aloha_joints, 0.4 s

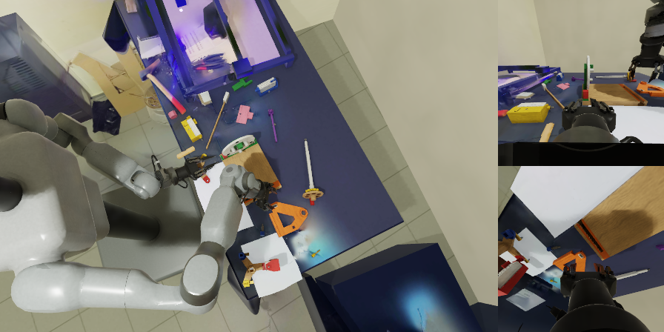R joints 24 65 -89 77 -25 -10 -63, 624 -166 67, 40 -25 -88, 51 86 -2, 59. L joints 64 -70 21 -95 -23 -1 -57, 461 76 45, 95 11 -29, 12 -99 0, 27. Camera 461 -308 1344, 9 23 -97, 93 -36 0
[1.117, -1.220, 0.367, -1.657, -0.393, -0.019, -0.995, 0.31, 0.419, 1.134, -1.547, 1.351, -0.431, -0.179, -1.099, 0.66]

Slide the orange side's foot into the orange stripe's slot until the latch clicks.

[1.117, -1.220, 0.367, -1.657, -0.393, -0.019, -0.995, 0.29, 0.396, 1.136, -1.546, 1.298, -0.420, -0.169, -1.085, 0.66]
